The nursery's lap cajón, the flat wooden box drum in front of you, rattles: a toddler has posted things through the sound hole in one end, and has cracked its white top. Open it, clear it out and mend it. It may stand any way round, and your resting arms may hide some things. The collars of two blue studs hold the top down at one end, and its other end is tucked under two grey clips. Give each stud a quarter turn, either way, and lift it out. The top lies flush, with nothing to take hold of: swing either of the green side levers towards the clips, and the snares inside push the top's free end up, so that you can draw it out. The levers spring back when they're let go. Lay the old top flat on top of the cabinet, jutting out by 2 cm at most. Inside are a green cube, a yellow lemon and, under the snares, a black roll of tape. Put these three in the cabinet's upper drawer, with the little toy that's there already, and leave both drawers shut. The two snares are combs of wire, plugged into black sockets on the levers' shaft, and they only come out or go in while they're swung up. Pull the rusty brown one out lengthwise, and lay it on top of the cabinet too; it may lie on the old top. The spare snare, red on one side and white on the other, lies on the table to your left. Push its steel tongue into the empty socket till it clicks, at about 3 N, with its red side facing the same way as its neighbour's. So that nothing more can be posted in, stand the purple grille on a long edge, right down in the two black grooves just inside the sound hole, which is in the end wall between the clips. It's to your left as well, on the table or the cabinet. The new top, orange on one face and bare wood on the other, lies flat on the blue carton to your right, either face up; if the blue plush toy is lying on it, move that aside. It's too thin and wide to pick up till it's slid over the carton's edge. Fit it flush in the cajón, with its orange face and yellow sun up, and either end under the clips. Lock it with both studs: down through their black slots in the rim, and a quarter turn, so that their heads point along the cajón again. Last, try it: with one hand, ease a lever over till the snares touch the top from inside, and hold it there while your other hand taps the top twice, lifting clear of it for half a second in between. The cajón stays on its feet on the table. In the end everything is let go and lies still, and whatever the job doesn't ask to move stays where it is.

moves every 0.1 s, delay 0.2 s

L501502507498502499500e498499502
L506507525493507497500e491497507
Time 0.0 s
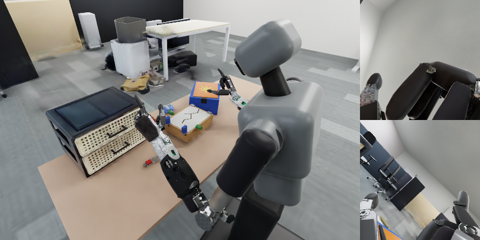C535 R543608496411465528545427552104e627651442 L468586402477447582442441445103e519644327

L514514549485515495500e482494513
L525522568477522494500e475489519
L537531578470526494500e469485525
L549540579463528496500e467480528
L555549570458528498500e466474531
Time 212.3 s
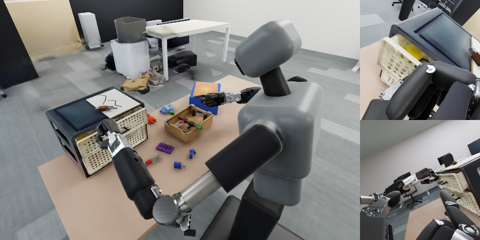C535 R522606443420474446440543568058e625618481 L420618389420543542521454586000e491607309

L497500503
L497500503
L497500503
L497500503
L497500503
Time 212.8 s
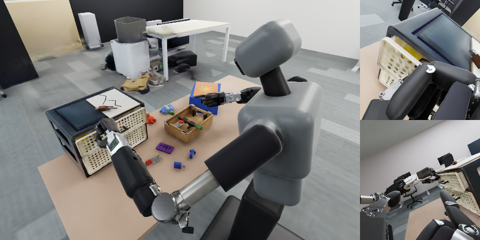C535 R522606443420474446440543568058e625618481 L418618390420543542521454586000e491607311

L497500503
L499500502
hold
hold
hold
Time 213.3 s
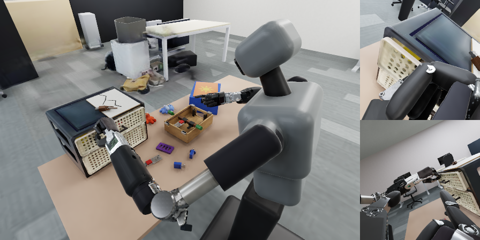C535 R522606443420474446440543568058e625618481 L417618391420543542521454586000e490607312

L499500501
L498500502
L498500503
L498500503
L498500502
L498500502
L497500503
L497500503
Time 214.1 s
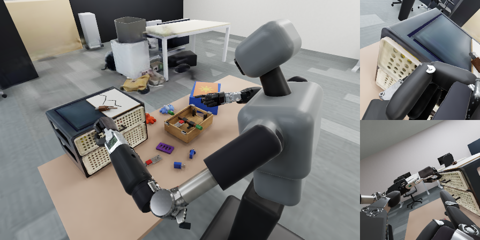C535 R522606443420474446440543568059e625618481 L416618392420543542521455586000e489608313

L498500502
L498500502
L498500502
L498500502
L500500500
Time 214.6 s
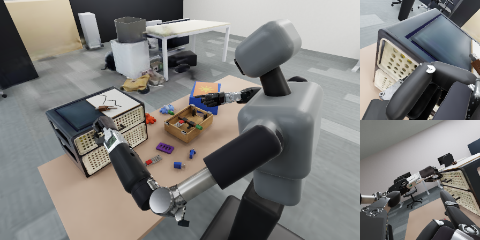C535 R522606443420474446440543568059e625618481 L415618393420543542521455587000e489608314

L500500500
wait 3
L513488489
L527475479
L528462486
L525456500
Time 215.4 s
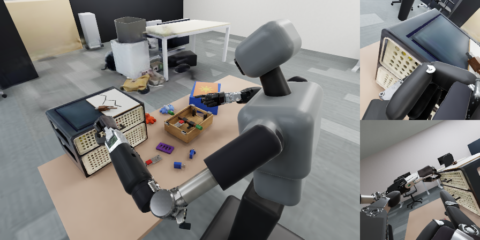C535 R522606443420474446440543568059e625618481 L420613389420543542521454586000e490606311

L514471503
L504490501
hold
hold
L500502500e500500500
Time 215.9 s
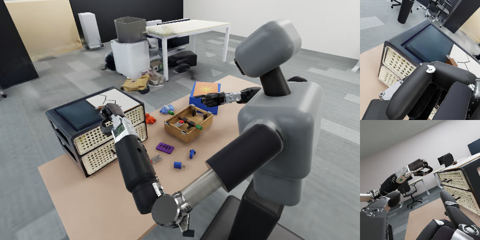C535 R522606443420474446440543568059e625618481 L427602389420543542522455586000e491601306

L501508501501500495500e500501501
L502517502501499490500e499502502
L502525503501497485500e499504504
L504531504502497481500e498505505
L507536505503496478500e499505506
L510540505502495475500e498506506
L514543505501496473500e498506507
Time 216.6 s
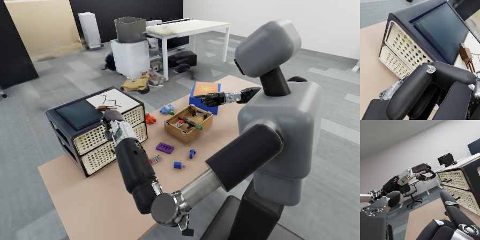C535 R522606443420474446440543568059e625618481 L429614390432561541506448585000e491603307

L518544505501496471500e498506508
L521543506500495469500e498507509
L524541506499495469500e498507510
L526538506499495469500e498506509
L528535505498496470500e498506509
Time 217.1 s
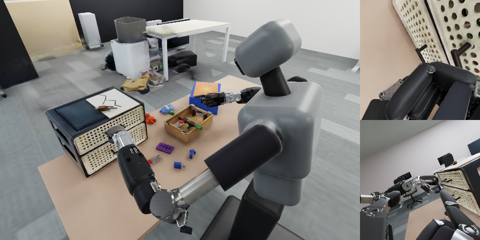C535 R522606443420474446440543568059e625618481 L440638394475589538467455583000e490606311

L528530505498496471500e499506509
L527525504498496473500e499505509
L526521504498497475500e499505508
L523517504498498477500e499504508
L520512503498498481500e499503507
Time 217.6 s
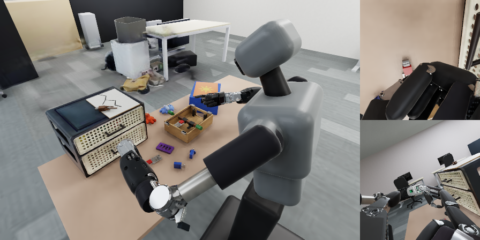C535 R522606443420474446440543568059e625618481 L455653396522591535445482581000e489609316

L515509502498498485500e499503505
L511506502499498489500e500502504
L506504502500499494500e500501502
L502502500e500500501
hold
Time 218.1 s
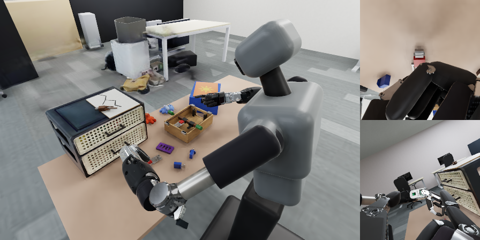C535 R522606443420474446440543568059e625618481 L462657397544583535440498580000e489610318

hold
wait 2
L500501499499498500540
L500503499499497500540
L501504499500497500524
L501504498500496500508
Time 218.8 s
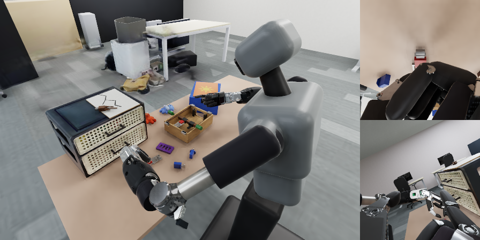C535 R522606443420474446440543568059e625618481 L462658397544583535439499579021e489610318

L501503498500496500505
L500502498500496500500e499495497
L500502499500497500500e498494497
L500503499
L500503500
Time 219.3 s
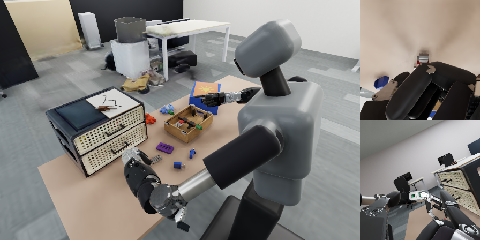C535 R522606443420474446440543568059e625618481 L463660396542583538434499575034e489610316

L500504500
L500504501
L500505500
L500505500
L500504500
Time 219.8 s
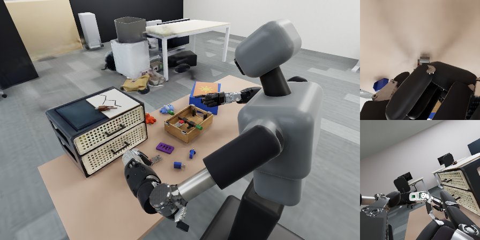C535 R522606443420474446440543568059e625618481 L463661396541583538434499575034e489610317

L500504500
L500504500
L500505500
L499505500
L500505500
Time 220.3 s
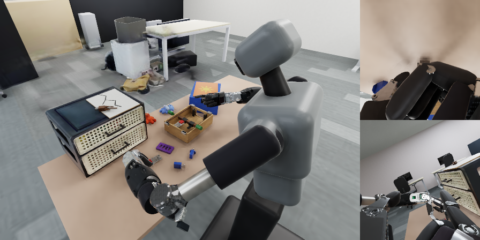C535 R522606443420474446440543568059e625618481 L463663396541583538434499575034e489611317

L500504500
L500504500
L500503499
hold
hold
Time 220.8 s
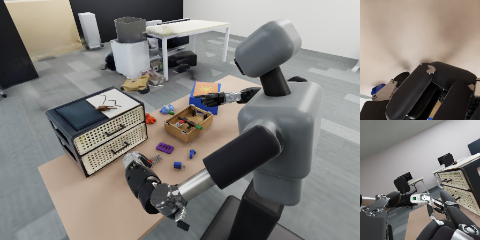C535 R522606443420474446440543568059e625618481 L463665396541583538434499575034e490612318

hold
L500500500500499500463
L500500500500499500463
L500500500500500500488
L499499500500500500488
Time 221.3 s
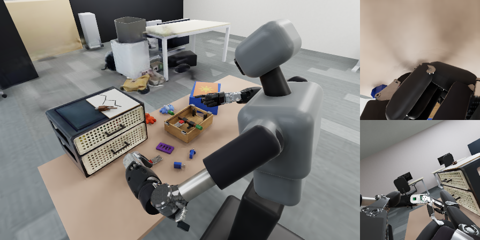C535 R522606443420474446440543568059e625618481 L463665396541583538433499575019e490612318

L499499500500500500488
L499500501
R498497516e503494502 L500500501
R495485552501500499500e509479507 L500500500
R498469579e513468509
R503465566500501502500e511473507
